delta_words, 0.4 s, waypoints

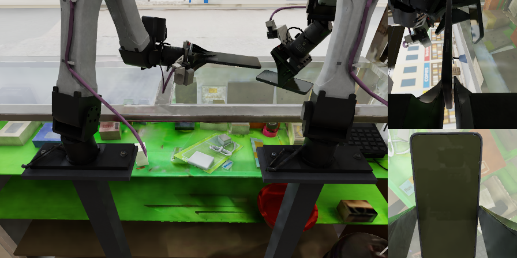R 291 402 771, -42 85 32, 63 2 78, 77. L 52 321 753, 99 12 -3, -12 99 -2, 9. Camera 661, -1 62 78, 100 1 0

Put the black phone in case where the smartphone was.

R left 12 up 1 away 3 tipaway 1 ccw 1 tipleft 2 open 10 L right 0 close 9
